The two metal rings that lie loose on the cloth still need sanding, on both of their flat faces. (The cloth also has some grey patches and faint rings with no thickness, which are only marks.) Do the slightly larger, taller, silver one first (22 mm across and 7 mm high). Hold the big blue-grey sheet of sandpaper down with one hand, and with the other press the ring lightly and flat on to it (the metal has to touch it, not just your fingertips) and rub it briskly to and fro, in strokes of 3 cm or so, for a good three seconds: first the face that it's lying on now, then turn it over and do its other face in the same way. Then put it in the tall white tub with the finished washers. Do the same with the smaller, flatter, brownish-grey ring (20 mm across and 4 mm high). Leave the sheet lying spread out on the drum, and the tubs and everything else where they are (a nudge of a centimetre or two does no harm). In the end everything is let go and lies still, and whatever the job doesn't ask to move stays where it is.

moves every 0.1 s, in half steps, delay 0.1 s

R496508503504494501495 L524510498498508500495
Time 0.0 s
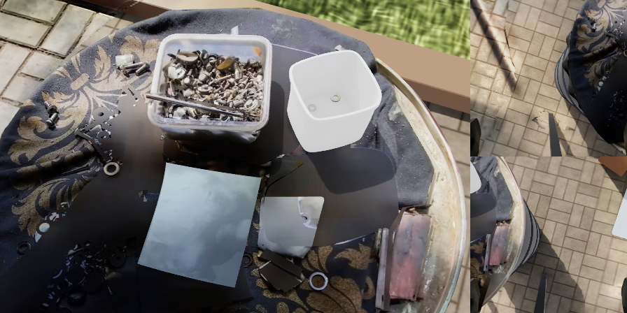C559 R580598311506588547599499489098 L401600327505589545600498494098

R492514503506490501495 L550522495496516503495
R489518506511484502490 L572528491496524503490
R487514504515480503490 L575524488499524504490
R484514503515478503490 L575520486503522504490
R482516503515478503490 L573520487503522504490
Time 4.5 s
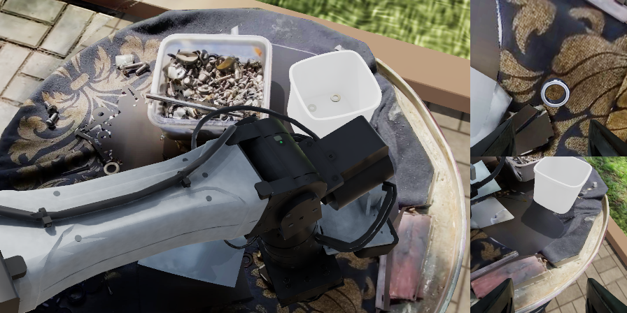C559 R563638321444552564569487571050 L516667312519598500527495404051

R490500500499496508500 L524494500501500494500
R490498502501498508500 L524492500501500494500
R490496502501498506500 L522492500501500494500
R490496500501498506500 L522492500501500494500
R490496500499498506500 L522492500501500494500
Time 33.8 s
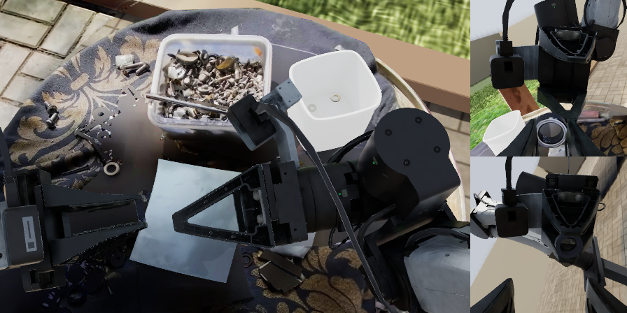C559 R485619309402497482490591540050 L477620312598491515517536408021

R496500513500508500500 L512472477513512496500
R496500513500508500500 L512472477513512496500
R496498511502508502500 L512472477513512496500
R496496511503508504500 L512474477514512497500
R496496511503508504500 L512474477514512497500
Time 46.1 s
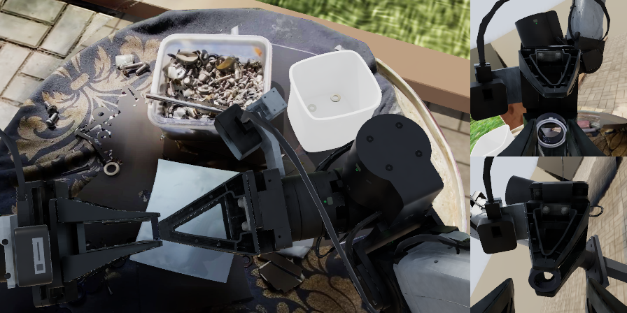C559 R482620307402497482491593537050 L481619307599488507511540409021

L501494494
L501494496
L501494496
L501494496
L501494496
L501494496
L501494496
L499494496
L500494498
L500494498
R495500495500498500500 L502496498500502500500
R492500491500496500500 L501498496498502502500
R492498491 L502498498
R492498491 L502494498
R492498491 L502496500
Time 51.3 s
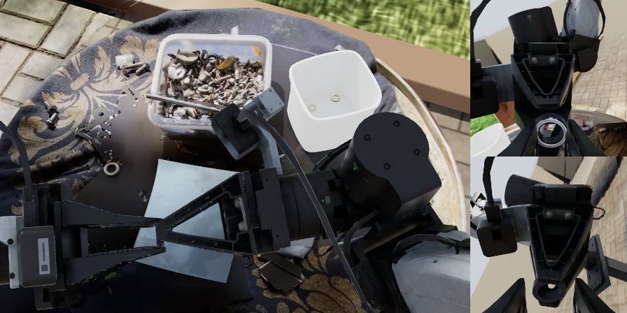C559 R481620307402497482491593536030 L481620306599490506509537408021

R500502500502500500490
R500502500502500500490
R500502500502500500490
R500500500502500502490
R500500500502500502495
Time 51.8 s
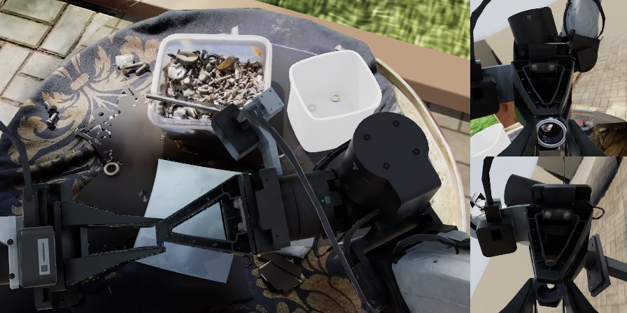C559 R481620307402498482491593536020 L481620306599490506509537408021

R500502500502500500495
R500504500500500500495
R500502500500500500505
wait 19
L500502502500500500529
L500502502500500500529
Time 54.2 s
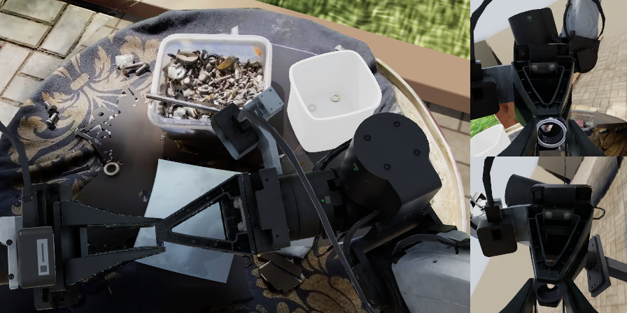C559 R481619307402497482490592537021 L481620306599491506509537408034

L500498500500500500515
L498492498
L498492498
L498490498
L498490498
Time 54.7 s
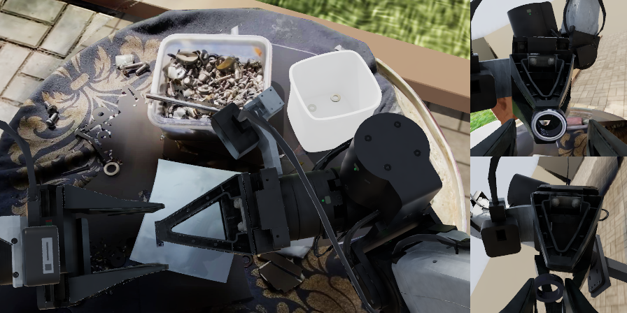C559 R481619307402497482490592537021 L481621306599491506509536407049

L498490498
L479490494
L460488491
R505508505495506493500 L450498495503500504500
R510512508490512488500 L451508499498500509500
R513508514493520483500 L461520507496502513500
R516498519501526482500 L468524512501502514500
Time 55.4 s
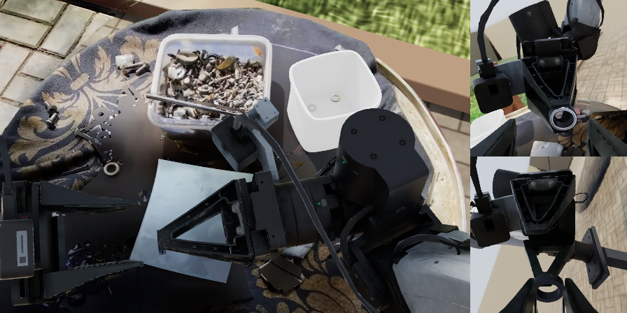C559 R481625307401505484501598522021 L474624308600497508508531405049

R515500528502530479500 L477524518507504515500
R513502536504534477500 L482514524513504514500
R512498543504534475500 L485506531516504511500
R511494547506534475500 L486510535517504513500
R509492547504534475500 L488514537515502514500
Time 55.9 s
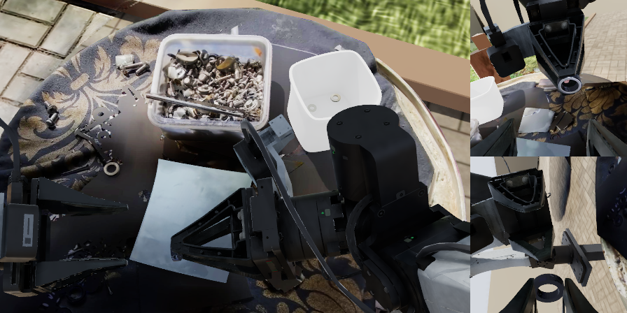C559 R484632309403525498525597505021 L471633312599512506504523403049

R509496547501534473500 L489514539519502513500
R506498546499534472500 L491514540519502513500
R506496544497534472500 L491516542517504513500
R506496544495534472500 L492516544517502513500
R508496545493536473500 L490516547517502513500
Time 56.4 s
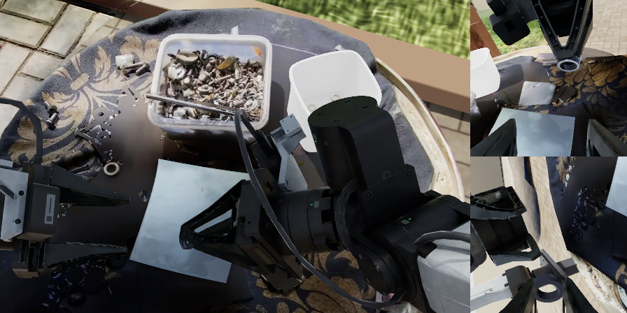C559 R486639314412547511546588488021 L469641318597524504499520402049

R508498545491536471500 L490518547515500514500
R508504545489536472500 L491520548515500516500
R509512547486536470500 L493522550513500516500
R510520545484536468500 L493524550513500518500
R510522545484536468500 L493526550511498518500
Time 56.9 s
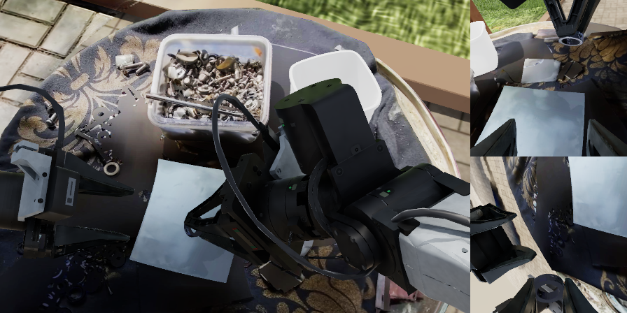C559 R487643319428567519559574467021 L469648325594535502495517402049

R510518545484538468500 L493528550511498518500
R510518543484538468500 L495530550509498517500
R510518543484538468500 L496532547507498517500
R512520543486538470500 L503532540508498513500
R512520543486536470500 L510532535509498506500
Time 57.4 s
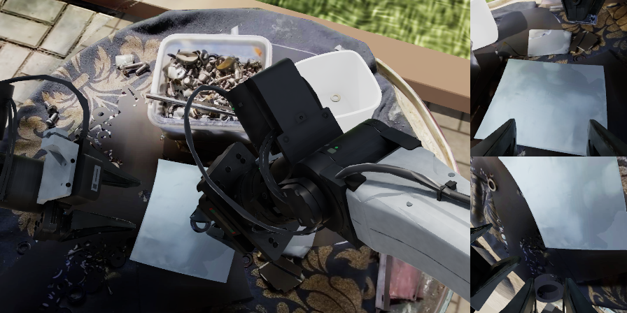C559 R488650324448584518565552444021 L468657332589546502494515401049

R513520540484536468500 L506536523503500504500
R511520541484536468500 L504538509495500505500
R509520539486536468500 L502534502492500503500
R509520539486536468500 L504528499494502503500
R509522537486536468500 L502532498490502502500
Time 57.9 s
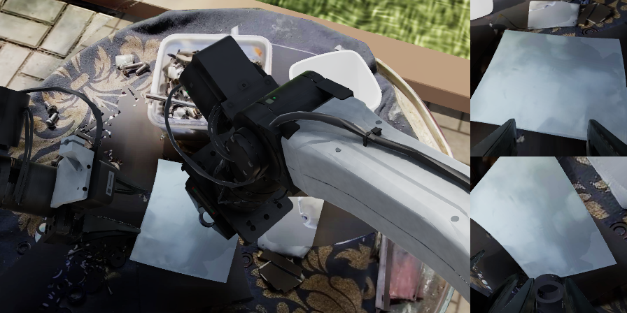C559 R490656328472595510562526426021 L468667333587550501495510401049

R509524537488536470500 L501540494488502502500
R510534535491532473500 L498546490487502504500
R510540535494528479500 L493558485485500507500
R509534529497522482500 L489564482483500509500
R511530518497514486500 L487562482486498513500
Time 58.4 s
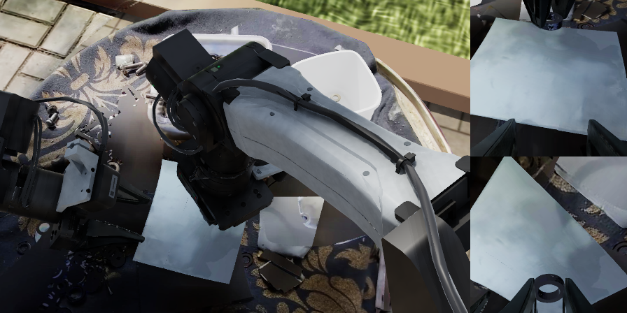C559 R490665332489599502551507414021 L469670332589545495493503400049

R510524512500510490500 L487560482491498518500
R510518508501506492500 L485558482494498521500
R510518508501504492500 L485558482494498521500
R510516508501504494500 L485558484494498521500
R509516506501504494500 L487558484494498521500
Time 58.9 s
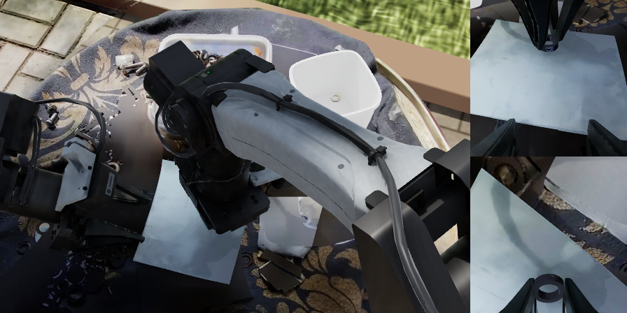C559 R491669332493600500549503413021 L469670332590543494493502400049

R507512507501502494500 L487558484496498521500
R511516504499502492500 L485558484496498521500
R509520504499502492500 L485558484496498521500
R509522506499502492500 L487558484496498521500
R511524504499502492500 L487558484496498521500
R511524504499502492500 L485558484496498521500
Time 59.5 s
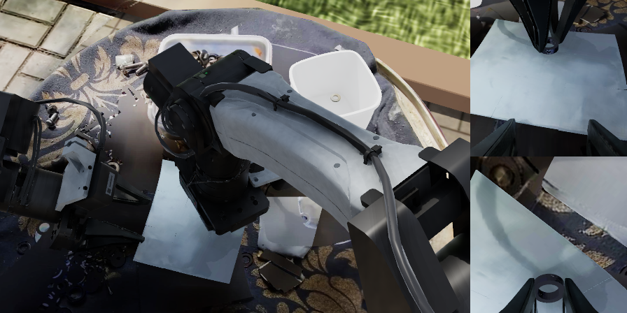C559 R491670332493600499549502413021 L469670332590543494493502400049

R511524504499502492500 L487558484496498521500
R511524504499502492500 L487558484496498521500
R513524504499502492500 L485558484496498521500
R513524502499502492500 L485558484496498521500
R513524502499502492500 L487558484496498521500
R513524502499502492500 L485558484496498521500
R513524502499502492500 L485558484496498521500
R513524502499502492500 L487558484496498521500
R513522502499502492500 L489518496509496517500
R513522502499502492500 L494478509521496514500
R513522502499502492500 L500460512525496512500
R513522502499502492500 L511442516528496507500
R510522500499502492500 L524450508520500500500
R510522500499502492500 L531466501512500500500
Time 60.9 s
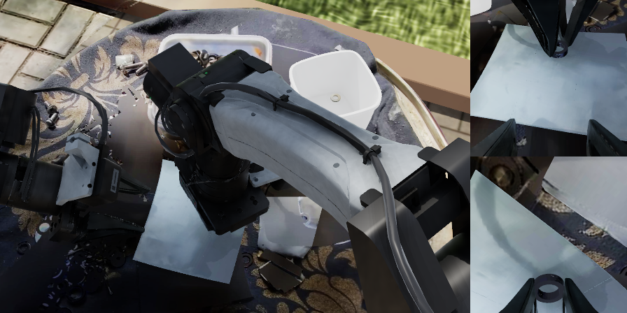C559 R491670332494600499549502413021 L470665335588548501493514401049

R513522502499502492500 L519498492498498500500
R513522502499502492500 L506516491492498501500
R513522502499502492500 L497534486487498504500
R513522502499502492500 L494546481483498505500
R511522502499502492500 L495540483485498505500
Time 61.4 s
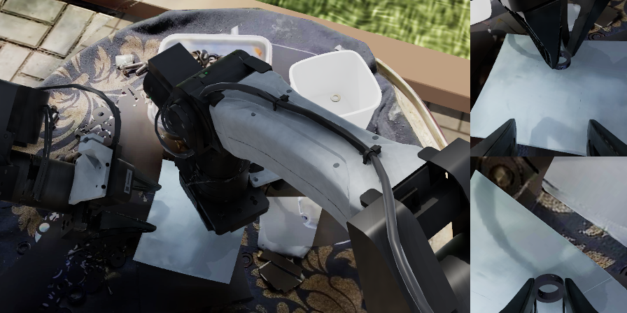C559 R491670332494600499549502413021 L472668334587550499493511401049

R510522500499502492500 L495534483487498504500
R513522502499502492500 L492538481487500504500
R513522502499502492500 L490542479485500505500
R513522502499502492500 L488548480485498507500
R513522502499502492500 L488552478486498511500
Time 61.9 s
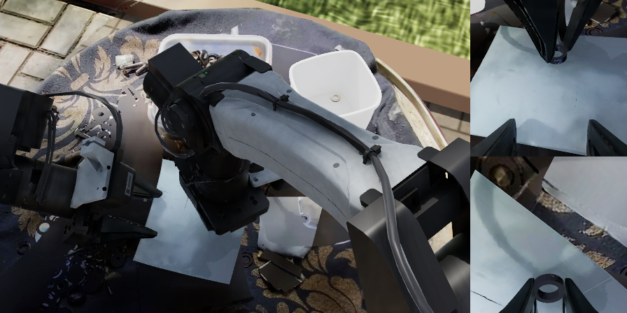C559 R491670332494600499549502413021 L473669334588547497493508401049

R513522502499502492500 L487556476484498513500
R510522500499502492500 L485560476484498513500
R510522500499502492500 L485562474484496515500
R513522502499502492500 L485562474485496517500
R513522502499502492500 L485562474485496519500
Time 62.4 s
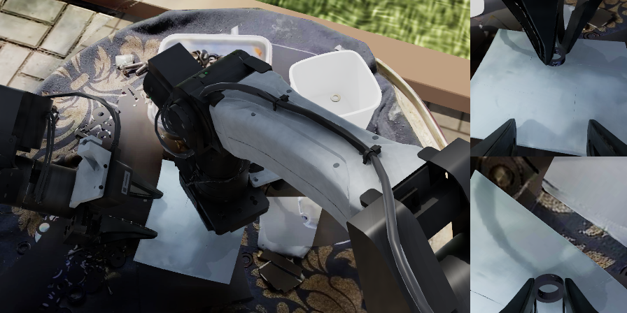C559 R491670332494600499549502413021 L473669334589545496492506401049

R513522502499502492500 L485562474487496519500
R513522502499502492500 L485562476487496519500
R513522502499502492500 L484562477487496519500
R513522502499502492500 L484562477487496519500
R510522500499502492500 L484562477487496519500
R510522500499502492500 L484562477487496521500
R489522482499494492500 L484562477487496521500
R467522463499488492500 L484562477487496521500
R457520455497484492500 L484562477487496521500
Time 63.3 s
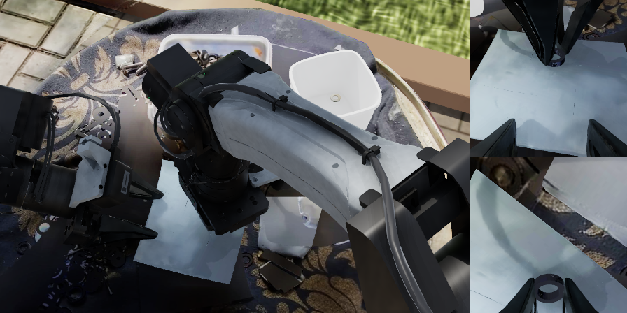C559 R491670332496600501550503414021 L473669334590544495492506401049

R486520478493496497500 L484562477487496521500
R514520501490506502500 L484562477487496521500
R547520526490518502500 L484562477489496520500
R568518538492524499500 L484562477489496520500
R587518553495526497500 L484562477489496520500
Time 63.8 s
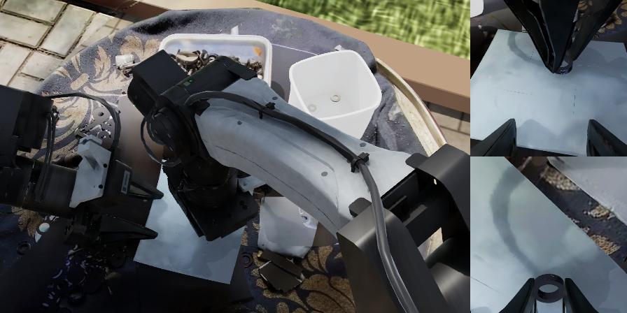C559 R490670332493600499550503413021 L473669334590544495492506400049

R552518529499514492500 L484562477487496521500
R509518496500498490500 L484562477489496520500
R474518466502486487500 L484562477489496520500
R455516453502480489500 L484562477489496520500
R438516436497476492500 L484562477489496520500
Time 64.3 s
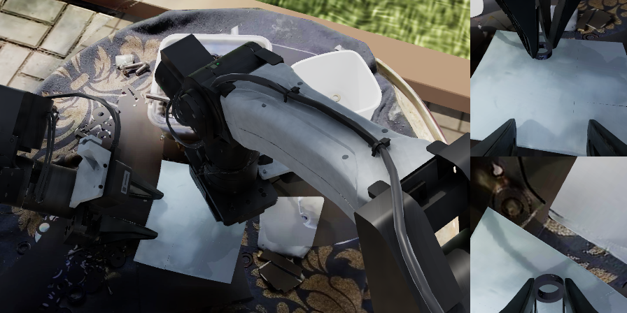C559 R494670335498600503548503412021 L473669334590544495492505400049

R463512456492488499500 L484562477489496520500
R486512480487500508500 L484562477489496520500
R526514507487512508500 L484562477489496520500
R554514529489520506500 L484562477489496520500
R575516543492524501500 L484562477489496520500
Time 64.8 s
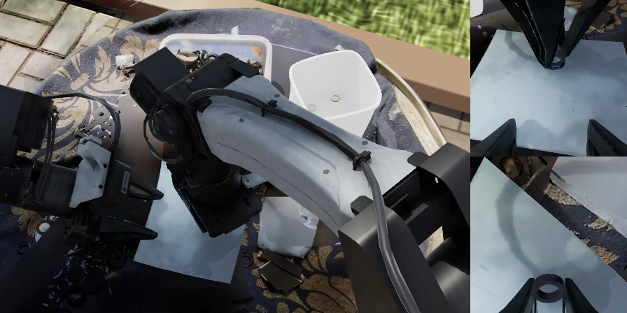C559 R492670333495600501549503413021 L473669334590544495492505400049

R540520517495512497500 L484562477489496520500
R498518488499498494500 L484562477489494520500
R471518463500486490500 L484562477489494520500
R454518447498480490500 L483562475487494521500
R437516432495476495500 L483562475487494521500
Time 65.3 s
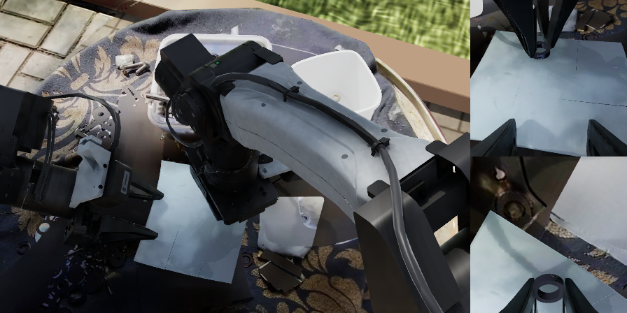C559 R494670335498600503547503412021 L473669333590544495492505400049

R463514454490488502500 L483562475487496521500
R488512478485500509500 L483562475487496521500
R518512499483510509500 L484562477489496520500
R547510522487518506500 L484562477489496520500
R568510536491522504500 L484562477489496520500
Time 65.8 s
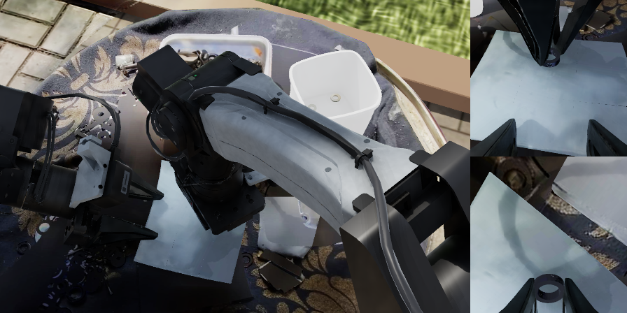C559 R492670334496600501548503413021 L473669333590544495492505400049

R536510518496512499500 L484562477489496520500
R496514489497496496500 L484562477489496520500
R468516467501486492500 L482562479490494522500
R450518450501480492500 L484562479490494522500
R433518435497476494500 L482562479490494522500
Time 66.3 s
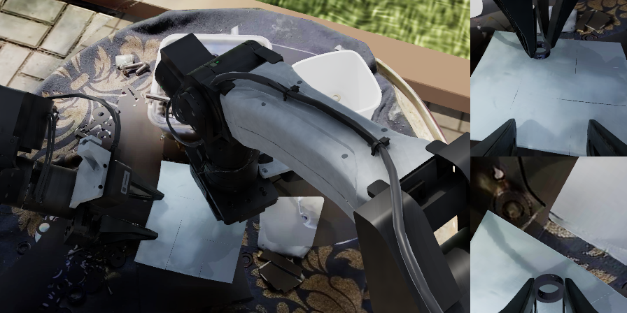C559 R494670335498600502547503412021 L473669333590544495492505400049

R463516456492488499500 L482562477490494522500
R501516486489502504500 L482562477490494522500
R545518522491516504500 L482562479490494522500
R572518540492524501500 L482562479490494522500
R589522551495526497500 L482562477490494522500
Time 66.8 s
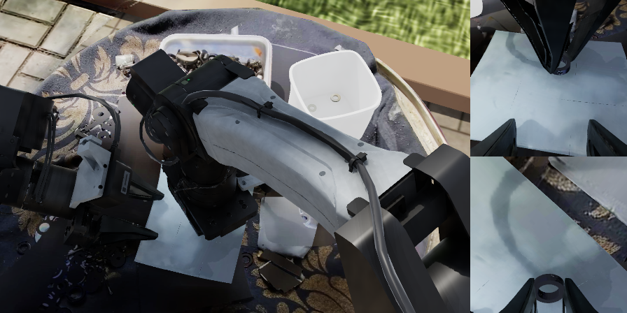C559 R491670333494600499549502413021 L473669333590544495492505400049

R546520520497512494500 L482562477490494522500
R504520487499498492500 L482562479490494522500
R473520462500486490500 L482562479490494522500
R456522447500480490500 L482562479490494522500
R437520432497476494500 L482562479490494522500
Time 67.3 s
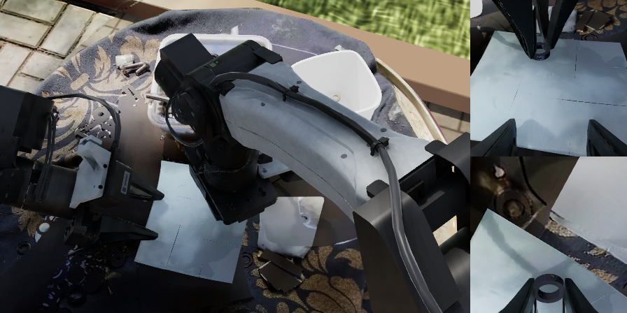C559 R494670335498600502547503412021 L473669333590544495492505400049

R463518454492488499500 L482562479490494522500
R489516475485500509500 L482562479490494522500
R513514492482510513500 L482562479490494522500
R536512510482516513500 L482562479490494522500
R555512523485520509500 L482562479490494522500
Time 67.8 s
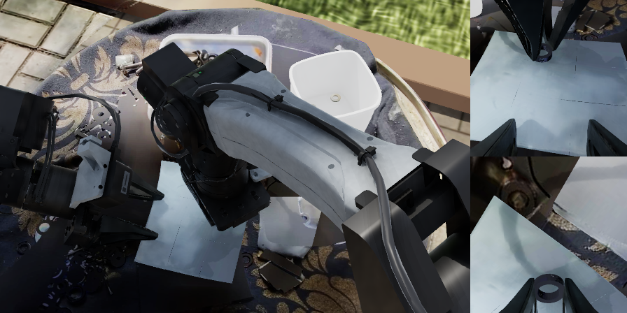C559 R493670335498600502548503412021 L473669333590544495492505400049

R525512504492508501500 L482562479490494522500
R493512485497496496500 L482562479490494522500
R467516463501486492500 L482562479490494522500
R452518448499480492500 L482562479490494522500
R434518431495476495500 L482562479490494522500
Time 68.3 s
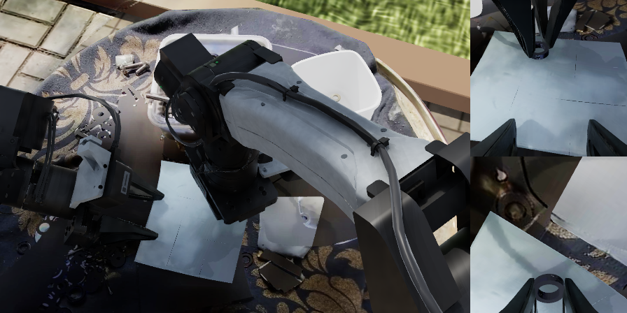C559 R494670335499600503548503412021 L473669333590544495492505400049

R463516454490488502500 L482562479490494522500
R488512478485500509500 L482562479490494522500
R532514506485514507500 L482562479490494522500
R561514532491522504500 L482562479490494522500
R580514546494524501500 L482562479490494522500
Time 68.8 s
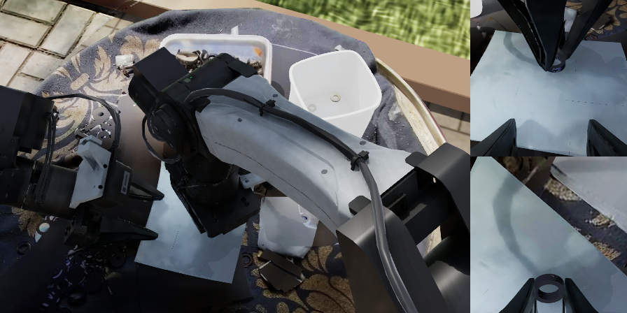C559 R491670333495600500549502413021 L473669333590543495491505400049

R542518519497512496500 L482562479490494522500
R499520484497496494500 L482562479490494522500
R470524459498486490500 L482562479490494522500
R451524444498480490500 L482562479490494522500
R434522429495476495500 L482562479490494522500
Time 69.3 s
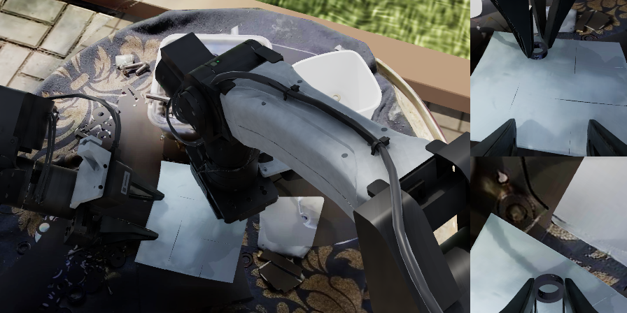C559 R494670336498600503547503412021 L473669333590543494491505400049

R463520452490488502500 L482562479490494522500
R489518474485500509500 L482562479490494522500
R531518504485512507500 L482562479490494522500
R560518528489520504500 L482562479490494522500
R579520543492524499500 L482562479490494522500
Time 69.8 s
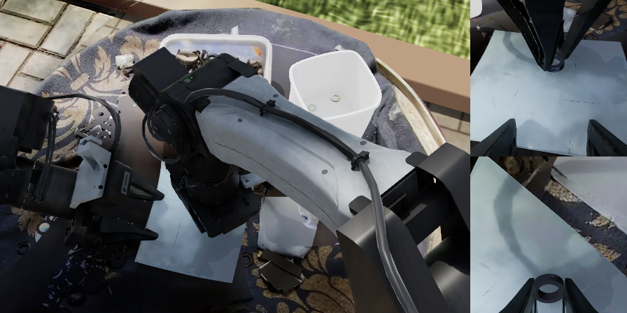C559 R491670333495600500549503413021 L473669333590543494491505400049

R543524514495512495500 L482562479490494522500
R501524486497498492500 L482562479490494522500
R473524462498486490500 L482562479490494522500
R456524447498482490500 L482562479490494522500
R437522432497476494500 L482562479490494522500
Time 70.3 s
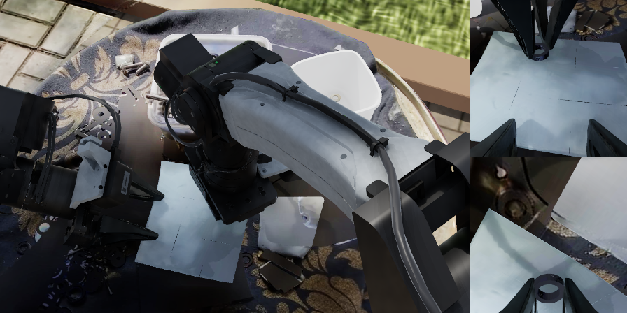C559 R494670335498600503547503412021 L473669333590543494491505400049

R463520452490488500500 L482562479490494522500
R487516474485500509500 L482562479490494522500
R510516490482508513500 L482562479490494522500
R529514503482514513500 L482562479490494522500
R538512509485516509500 L482562479490494522500
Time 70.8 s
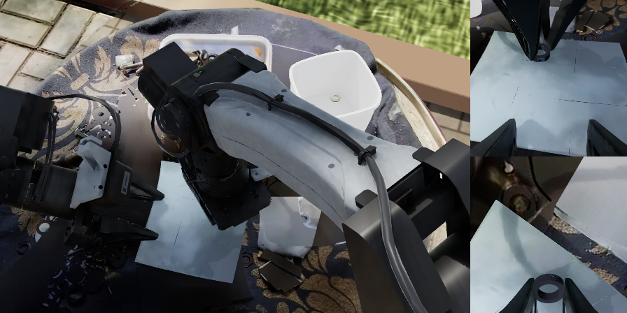C559 R494670335498600503548503412021 L473669333590543494491505400049

R548512516489516504500 L482562479490494522500
R544512518494512499500 L482562479490494522500
R532510510497506494500 L482562479490494522500
R521512502500502490500 L482562479490494522500
R514514497500500490500 L482562479490494522500
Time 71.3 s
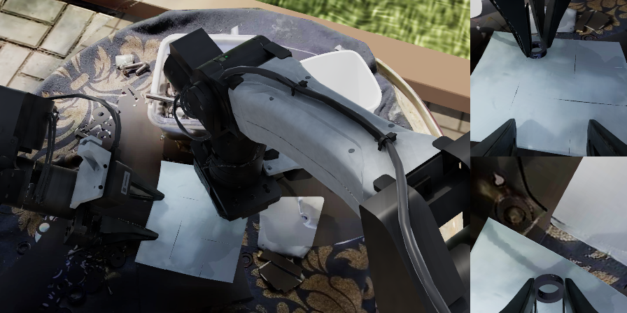C559 R495670336492600498544502410021 L473669333590543494491505400049

R509518494500498490500 L482562479490494522500
R507520493500498490500 L482562479490494522500
R504524491500498490500 L482562479490494522500
R501524486498496490500 L482562479490494522500
R499524482497496492500 L482562479490494522500
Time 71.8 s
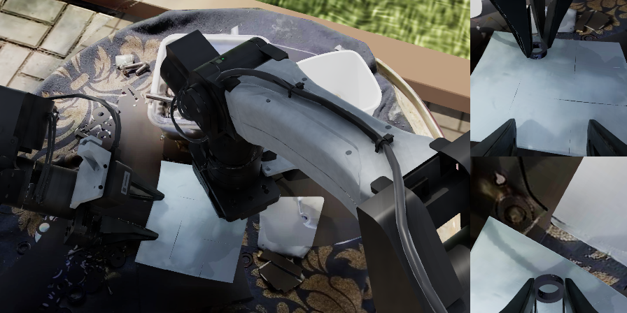C559 R495670336494600500545502411021 L473669333590543494491505400049

R499524482497496494500 L482562479490494522500
R499524482495498495500 L482562479490494522500
R499524482495498495500 L482562479490494522500
R499522482493498497500 L482562479490494522500
R499522482493498497500 L482562479490494522500
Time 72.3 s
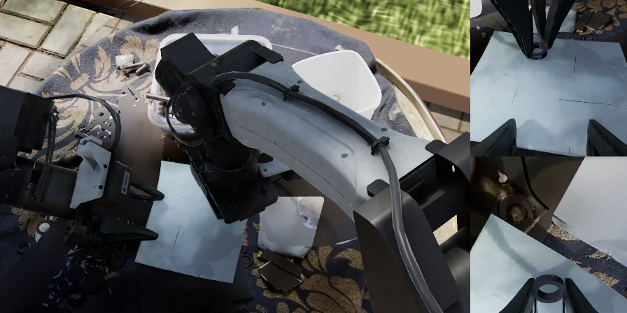C559 R495670336496600501546503411021 L473669333590543494491505400049

R500500500500500500500 L482562479490494522500
L482562479490494522500
L482562479490494522500
L482562479490494522500
L482562479490494522500
L482562479490494522500
L482562479490494522500
L482562479490494522500
L482562479490494522500
L482562479490494522500
L482562479490494522500
L482562479490494522500
R497472505507500505500 L486522490501494518500
R493444507512500508500 L491482504515494514500
R496436511514492508500 L491454508522494510500
R501428514515484505500 L494428513529494505500
R503424516515476503500 L499408516534496496500
R511420526517468503500 L498422513517486503500
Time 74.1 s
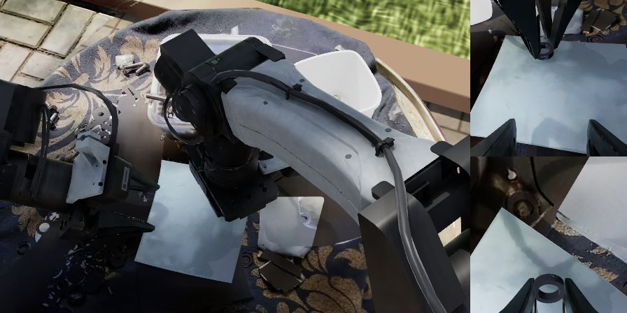C559 R494667336495600502550504414021 L472662335588547502494515401049

R517418536520464500500 L496444509499474508500
R524418540522460500500 L491466508484464515500
R533418547522458498500 L486476511477458516500
R539420548522458498500 L483480517475454519500
R540422550522458498500 L480480522477452518500
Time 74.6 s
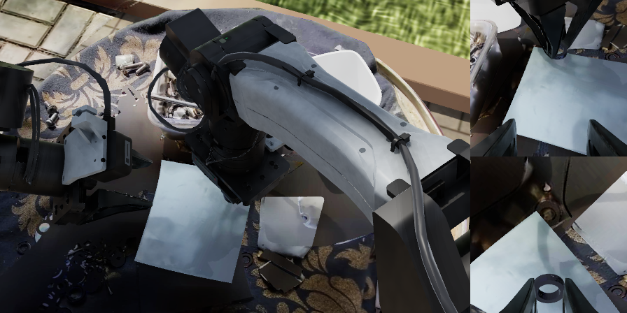C559 R497662340496600505569506428021 L471656337582556514511509401049

R541426545522456496500 L481476528479450518500
R539426548522456496500 L482470536483450517500
R541428545522456496500 L485464541486450515500
R541430545522456496500 L484460544488450514500
R543434545522456496500 L484460544488450514500
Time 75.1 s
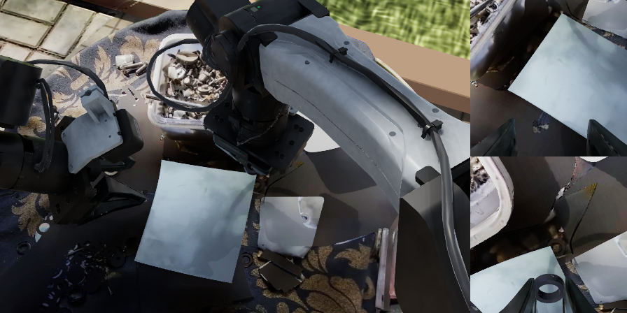C559 R504658347497600509585508448021 L467658340566571523538495408049

R543430545522456496500 L484458544489450516500
R543430545522456496500 L484460544489450516500
R541428545522456496500 L484464544489450516500
R541430545521454494500 L482474544489448516500
R541432545521454494500 L481486542487448517500
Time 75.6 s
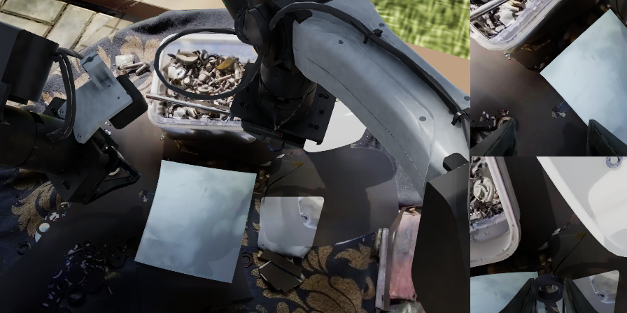C559 R510654353496599515596508473021 L464654345548582530563491423049

R542438543521456494500 L481496538483448517500
R544446541519456492500 L480498536483450517500
R544446541517456493500 L482498538487450517500
R541444545519456494500 L484500535487450517500
R538454544517456493500 L485502531487450519500
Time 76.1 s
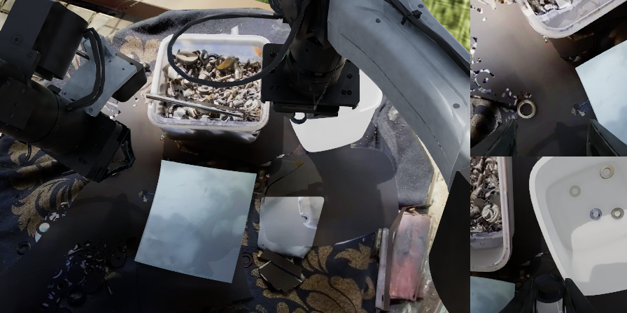C559 R517649360495598521600505499021 L461657349529592526583490445049

R538466540513456492500 L487506531487448519500
R534474541513456492500 L489506528489450518500
R532484539511458494500 L491506526491452516500
R524486530507466495500 L492502522494462513500
R516486530508478499500 L495504519501474508500
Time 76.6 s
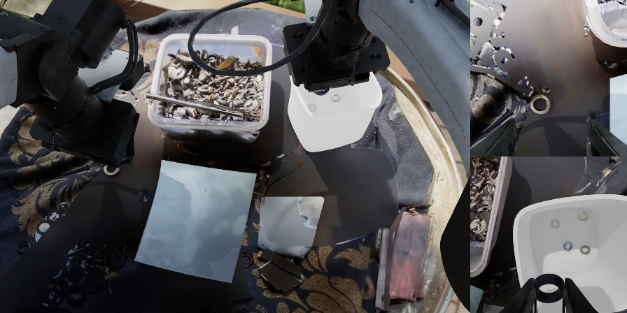C559 R523647367495597525598500521021 L459661351511598518594495468049

R508488523506486501500 L497504517505482503500
R508490521505492503500 L499506514505488503500
R508490521505496503500 L498510513505492503500
R510490521 L498514513505494503500
R510490521 L498514511503494504500
